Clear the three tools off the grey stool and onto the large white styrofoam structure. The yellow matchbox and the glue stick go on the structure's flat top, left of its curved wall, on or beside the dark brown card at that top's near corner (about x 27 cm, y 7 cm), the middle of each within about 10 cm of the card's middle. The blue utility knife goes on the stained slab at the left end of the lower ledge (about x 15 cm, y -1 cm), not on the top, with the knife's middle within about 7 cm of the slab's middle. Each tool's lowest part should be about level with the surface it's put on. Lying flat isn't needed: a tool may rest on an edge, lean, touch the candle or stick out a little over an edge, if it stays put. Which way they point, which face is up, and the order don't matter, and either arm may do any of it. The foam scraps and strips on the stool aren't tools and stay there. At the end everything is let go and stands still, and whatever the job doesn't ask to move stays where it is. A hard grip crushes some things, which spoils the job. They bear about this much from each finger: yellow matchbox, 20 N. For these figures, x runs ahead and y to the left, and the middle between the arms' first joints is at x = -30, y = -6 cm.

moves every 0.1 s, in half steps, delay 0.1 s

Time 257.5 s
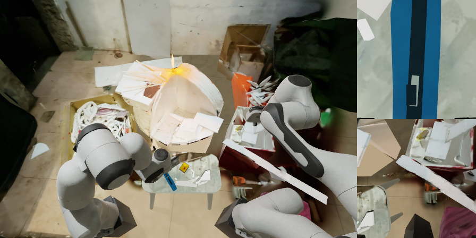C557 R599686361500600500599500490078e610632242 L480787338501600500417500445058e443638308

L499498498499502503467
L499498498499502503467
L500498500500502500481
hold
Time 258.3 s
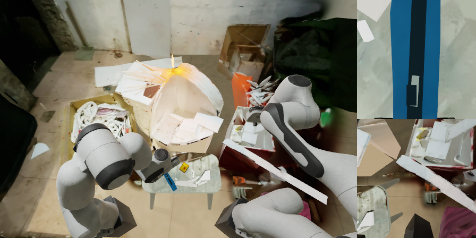C557 R599686361500600500599500490078e610632242 L481787338500600500416500445028e442637308

L492442507
L487424517
L481414523
L473410522
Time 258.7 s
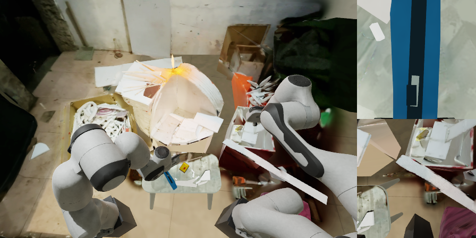C557 R599686361500600500599500490078e610632242 L481781341500600500416500446028e438634305

L483428507
L493448492
L496470484
L493484483
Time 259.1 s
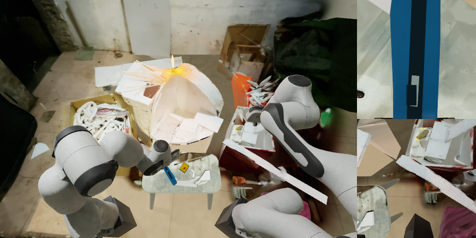C557 R599686361500600500599500490078e610632242 L481773343500600500416500445028e432630302

L491490484
L491492484
L492490486
L493490488
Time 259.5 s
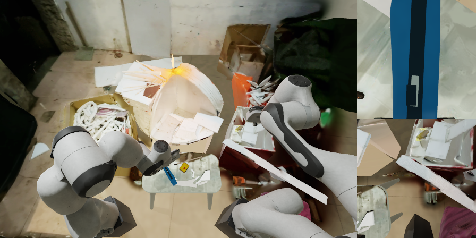C557 R599686361500600500599500490078e610632242 L481773342500600500416500445028e431629301

L495490491
L496492498
L497496499
hold
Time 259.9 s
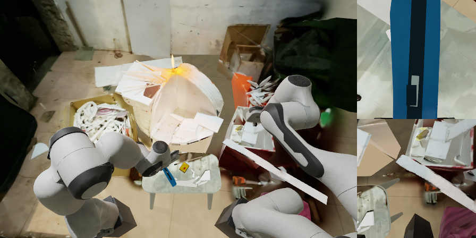C557 R599687361500600499599500490078e610632242 L480772341500600500416500446028e430629300

hold
L499504503
L500502504
L500502504
L501502502
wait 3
L526494485501484502500
L548486468501466502500
